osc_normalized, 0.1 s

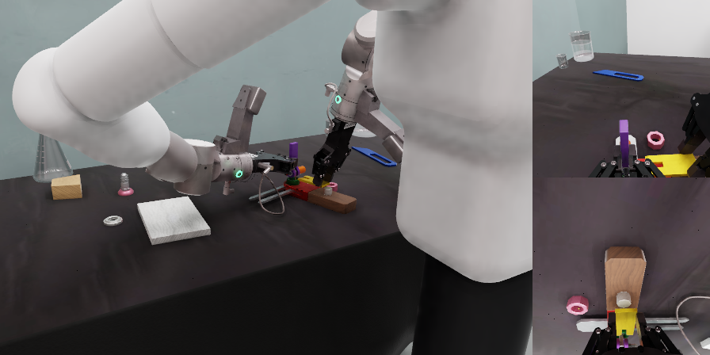R 400 -51 52, 32 11 -94, -31 95 0, 25. L 478 -26 68, 30 -94 -19, -95 -30 0, 9. Camera -321 454 366, 83 -44 -34, -46 -89 0

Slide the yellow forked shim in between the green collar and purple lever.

[0.003, 0.000, -0.001, 0.000, 0.000, 0.000, 1.00, 0.000, 0.000, 0.000, 0.000, 0.000, 0.000, 1.00]
